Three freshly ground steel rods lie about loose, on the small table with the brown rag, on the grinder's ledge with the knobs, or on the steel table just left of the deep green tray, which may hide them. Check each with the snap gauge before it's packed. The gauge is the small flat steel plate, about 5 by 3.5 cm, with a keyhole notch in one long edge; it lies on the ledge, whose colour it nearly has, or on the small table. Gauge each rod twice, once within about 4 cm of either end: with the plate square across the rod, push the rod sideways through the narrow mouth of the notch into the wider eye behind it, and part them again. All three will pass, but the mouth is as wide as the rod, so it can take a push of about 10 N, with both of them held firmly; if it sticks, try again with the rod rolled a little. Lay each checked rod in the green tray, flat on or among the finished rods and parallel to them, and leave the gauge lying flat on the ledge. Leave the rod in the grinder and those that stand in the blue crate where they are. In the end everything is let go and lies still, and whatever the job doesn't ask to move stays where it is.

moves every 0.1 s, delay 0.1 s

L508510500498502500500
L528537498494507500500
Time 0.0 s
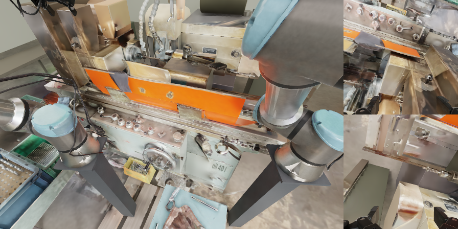C545 R636543420501588548400498508087 L390541438503587549400500506088

L555577491487514501500
L582620477480521502500
L571606477483519502500
L580632457478523504500
L558599464484517504500
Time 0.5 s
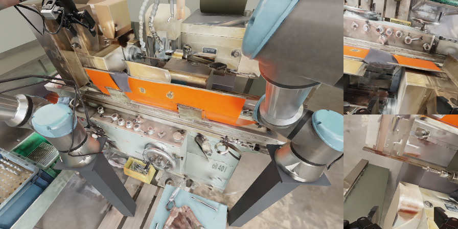C545 R636543420501588548400498508087 L408567434508593535402501522088

L561622443480521506500
L543592454485516505500
L541611435481520508500
L528584449486515506500
L523595436484518509500
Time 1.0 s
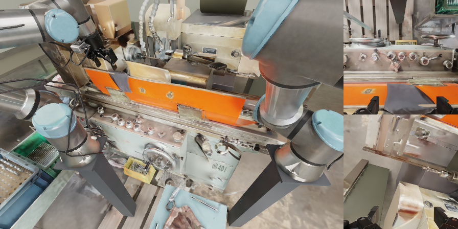C545 R636543420501588548400498508087 L424599419508599515409501540088

L514593433485517509500
L508580440487515509500
L503558455490511507500
L500535472494507504500
L500519485497504502500
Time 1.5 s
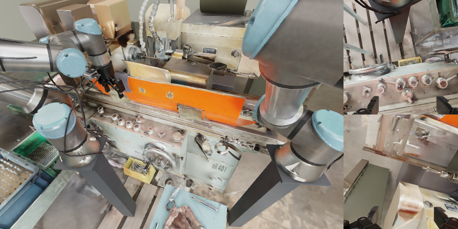C545 R636543420501588548400498508087 L427622402501600501416500554088

L500509493
L500504496
L500502498
hold
hold
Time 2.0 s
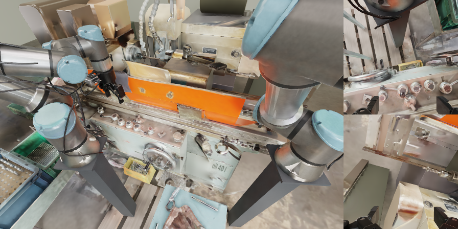C545 R636543420501588548400498508087 L427625400500600500417500555088

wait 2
L503500502
L510504504
L521509508500502500500
L534516512500503500500
L547524515500505500500
L558533517501506500500
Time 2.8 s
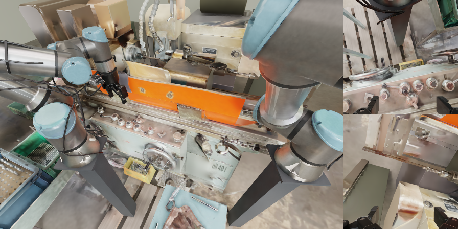C545 R636543420501588548400498508087 L432627402500600500417500556088

L567543516501507500500
L573553514501508500500
L576563511501508499500
L575572506501509499500
L572579501501509499500
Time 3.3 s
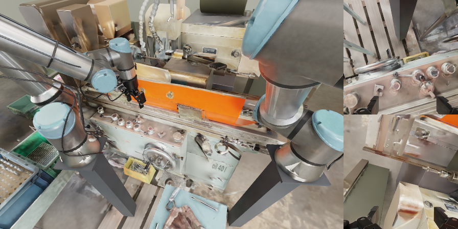C545 R636543420501588548400498508087 L451640406501600501422500562088

L566583495501509499500
L558585490501509499500
L548583487501508499500
L538578485501507500500
L529569484501506500500
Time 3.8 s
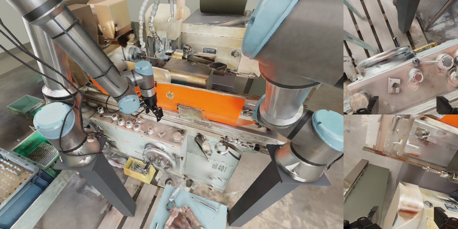C545 R636543420501588548400498508087 L472666404502600502428500570088

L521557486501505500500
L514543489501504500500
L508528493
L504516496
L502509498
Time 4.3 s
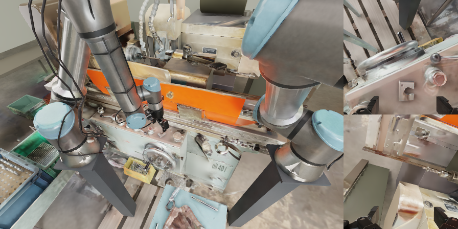C545 R636543420501588548400498508087 L477680401502600502431500573088

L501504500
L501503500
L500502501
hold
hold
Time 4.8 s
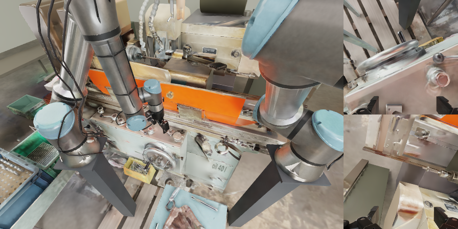C545 R636543420501588548400498508087 L477681400502600503432500573088

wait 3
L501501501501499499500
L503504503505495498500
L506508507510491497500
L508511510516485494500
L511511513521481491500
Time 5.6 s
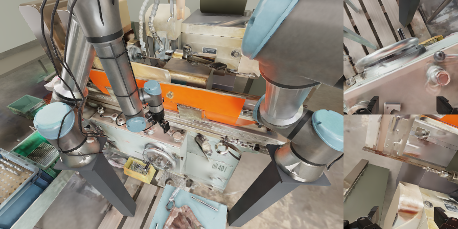C545 R636543420501588548400498508087 L478683402504600508428497570088

L514508514524477487500
L515503514524475483500
L515497513523476480500
L513493511519479480500
L510492508514484484500
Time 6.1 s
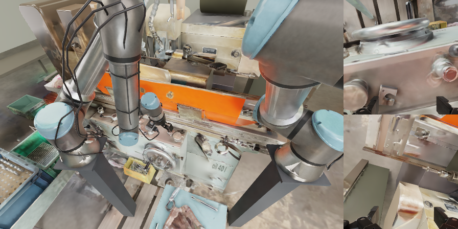C545 R636543420501588548400498508087 L482684406513593534413495549088

L506493505509489489500
L503495502505493493500
L501497501503496496500
hold
hold
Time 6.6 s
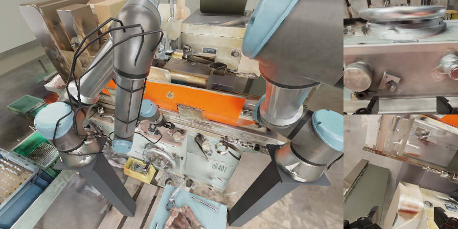C545 R636543420501588548400498508087 L484683408519588543409500540088

hold
hold
hold
hold
hold
L502505503500501501460
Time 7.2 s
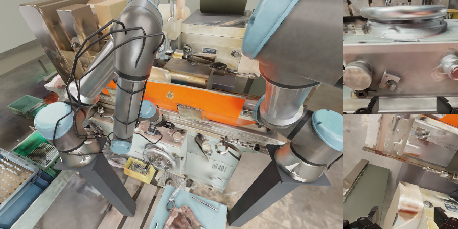C545 R636543420501588548400498508087 L484683408519588543408500540088

L503509506500501501460
L505514510500500500460
L506516512
L507518514500500500474
L507518514500500500489
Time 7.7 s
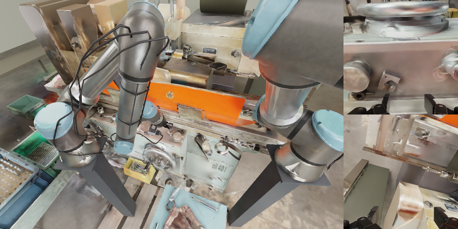C545 R636543420501588548400498508087 L485686410519588543408500540048

L506519512
L505519510
L503519507
L502519504
L501516502
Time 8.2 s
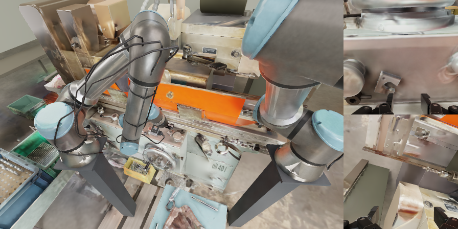C545 R636543420501588548400498508087 L486691413519588543409499540046

L500514500
L500511499
L500508498
L498506497
L497504496
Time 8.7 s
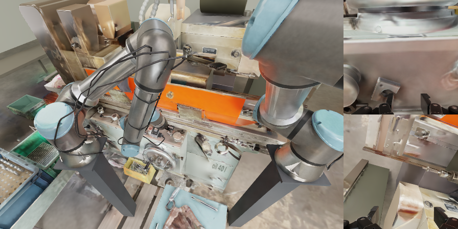C545 R636543420501588548400498508087 L486695413518588543409499540046

L493502494
L489501492
L485500489
L484500487
L483500486
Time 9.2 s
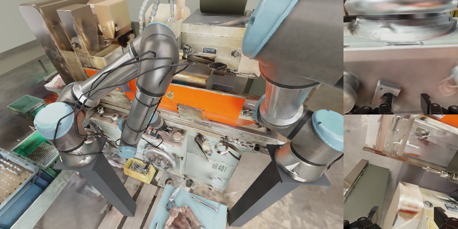C545 R636543420501588548400498508087 L483696410519588543409500540046

L484500485
L485500484
L485500483
L486500482
L487500482
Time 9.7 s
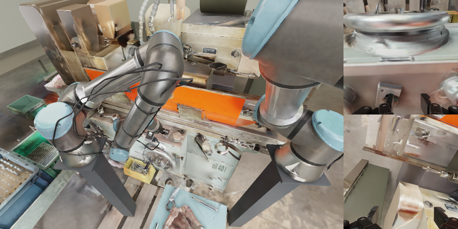C545 R636543420501588548400498508087 L478696405519588543409499540046

L491494487
L495487492
L500484494494496501500
L504482494489492502500
L507482493483488503500
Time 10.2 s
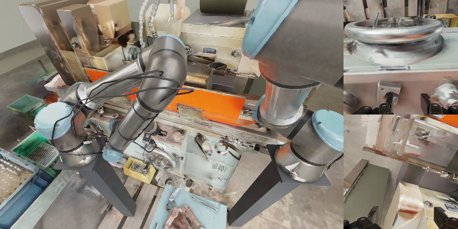C545 R636543420501588548400498508087 L477693402517589542408500539046

L508482492480485504500
L510482492479484505500
L511481492478483505500
L511481492478483505500
L511480491477483505500
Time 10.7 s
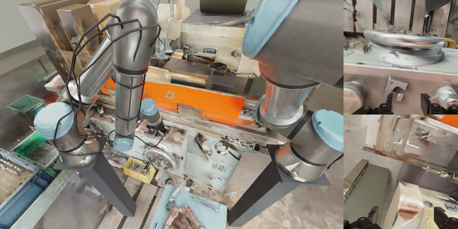C545 R636543420501588548400498508087 L478689400508596526403501526046

L512480491477483505500
L512480491477483505500
L509484494483487504500
L507488496488491502500
L505492498494494501500
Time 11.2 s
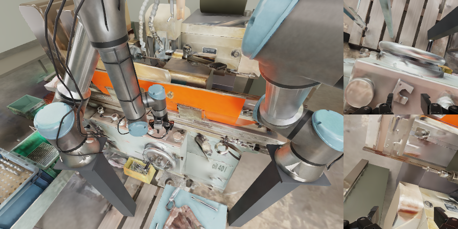C545 R636543420501588548400498508087 L481684397500600504400500509046

L503495499497497500500
L502497500
L502498501
L502499501
hold
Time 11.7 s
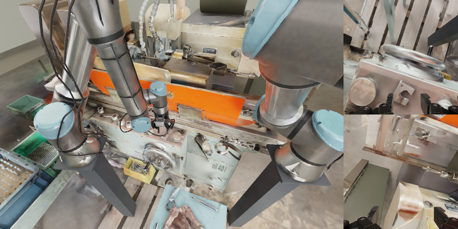C545 R636543420501588548400498508087 L482683396499600500400499506046

hold
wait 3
L500505501500507500500
L500509502500514500500
L500513503500520500500
L500516504500524500500
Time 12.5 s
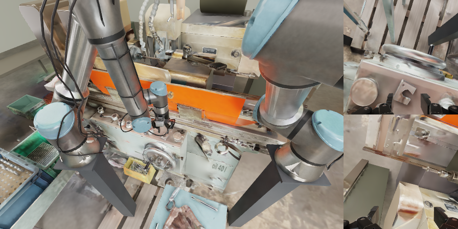C545 R636543420501588548400498508087 L483684397500600500401500512046

L500517504500527500500
L500518504500528501500
L501519504500528501500
L501519504500528501500
L500519503500521500500
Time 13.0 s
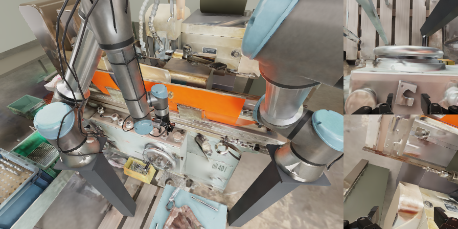C545 R636543420501588548400498508087 L483689398500600500408500540046

L500519502500515500500
L499519501500508500500
L499519501500504500500
L499516500
L499514500
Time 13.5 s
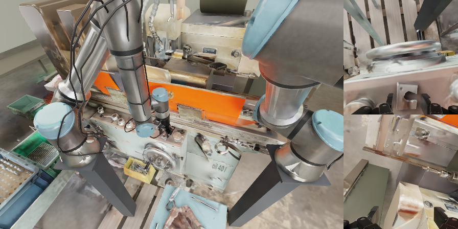C545 R636543420501588548400498508087 L483694399500600500414500550046

L499510500
L499507500
L499505500500500501460
L499503500500500501460
L499502500500500501460
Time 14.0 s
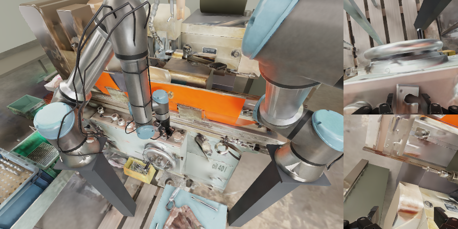C545 R636543420501588548400498508087 L483696399500600500414500551046

hold
L499497500500500500464
L498492499500500500464
L498492499500477500464
L499493500500454500490
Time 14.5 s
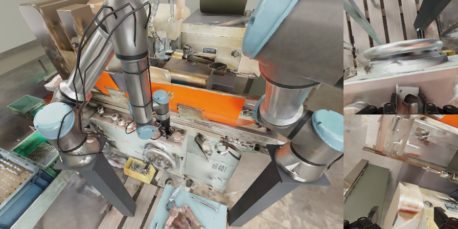C545 R636543420501588548400498508087 L483696399500600500413500550036

L500494500500432500490
L500496500500417500490
L500497500500409500490
L500498500500405500490
L500498500500402500490
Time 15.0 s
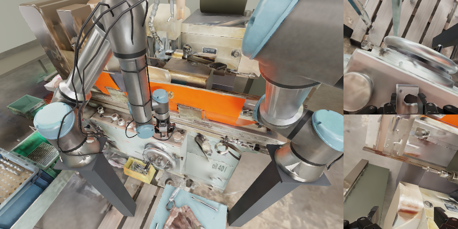C545 R636543420501588548400498508087 L483695399500600500402500478036

L500498500500399500490
L496498499500419500490
L491498498500440500490
L488498498500460500490
L485498498500478499490
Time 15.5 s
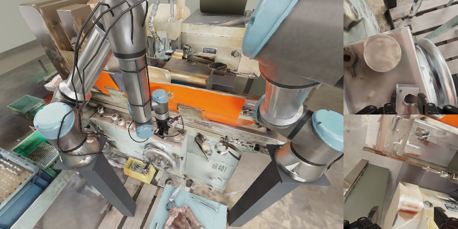C545 R636543420501588548400498508087 L482695399499600500442499418036

L484498498500489499490
L483498498500495500490
L486501498
L490504498
L494504499500499500514
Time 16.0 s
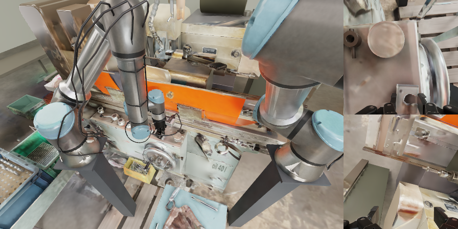C545 R636543420501588548400498508087 L478695398500600500454500411036

L497503499500499500510
L498501499500499500510
L499499500500500500510
L499492500500500500505
L499486500
